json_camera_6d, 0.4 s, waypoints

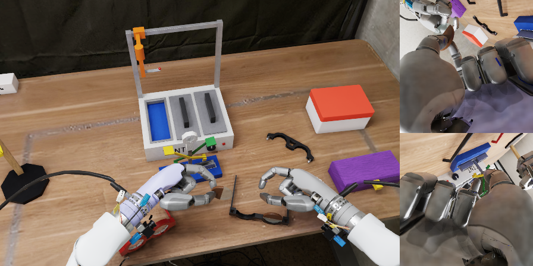R 146 137 866, -87 30 41, -6 74 -67, 11, tips -58 -150 227, -56 -170 228, -30 -142 132, -9 -144 128, 10 -152 121. L 34 127 804, 92 32 22, 9 -73 68, 3, tips -49 166 210, -49 178 212, -25 158 120, -4 160 116, 15 165 107. Camera 885, 0 -61 -79
{"right": {"position": [0.146, 0.137, 0.866], "rotation": [0.498, 0.607, 0.619, -0.063, 0.738, -0.672], "gripper": 0.011, "thumb": [-0.058, -0.150, 0.227], "index": [-0.056, -0.170, 0.228], "middle": [-0.030, -0.142, 0.132], "ring": [-0.009, -0.144, 0.128], "little": [0.010, -0.152, 0.121]}, "left": {"position": [0.034, 0.127, 0.804], "rotation": [-0.371, 0.611, 0.699, 0.089, -0.726, 0.682], "gripper": 0.003, "thumb": [-0.049, 0.166, 0.210], "index": [-0.049, 0.178, 0.212], "middle": [-0.025, 0.158, 0.120], "ring": [-0.004, 0.160, 0.116], "little": [0.015, 0.165, 0.107]}}

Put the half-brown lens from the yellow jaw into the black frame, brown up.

{"right": {"position": [0.214, 0.160, 0.916], "rotation": [0.836, 0.406, 0.370, -0.174, 0.834, -0.524], "gripper": 0.011, "thumb": [-0.058, -0.150, 0.227], "index": [-0.056, -0.170, 0.228], "middle": [-0.030, -0.142, 0.132], "ring": [-0.009, -0.144, 0.128], "little": [0.010, -0.152, 0.121]}, "left": {"position": [0.059, 0.140, 0.830], "rotation": [-0.742, 0.318, 0.590, 0.240, -0.696, 0.676], "gripper": 0.000, "thumb": [-0.049, 0.166, 0.210], "index": [-0.049, 0.178, 0.212], "middle": [-0.025, 0.158, 0.120], "ring": [-0.004, 0.160, 0.116], "little": [0.015, 0.165, 0.107]}}
